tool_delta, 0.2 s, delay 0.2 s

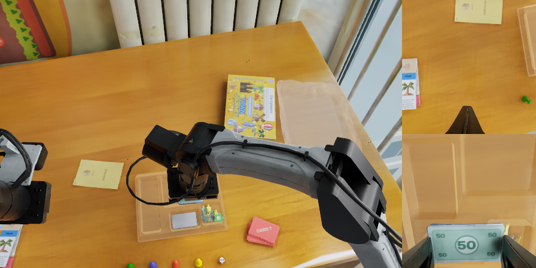R -24 764 354, -8 99 12, 99 6 12, 55. L -294 614 264, 1 93 36, 100 0 -3, 0. Camera 835, 0 83 56, 100 0 0

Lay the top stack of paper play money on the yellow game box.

R553548481500499498496 L500500500500500500500
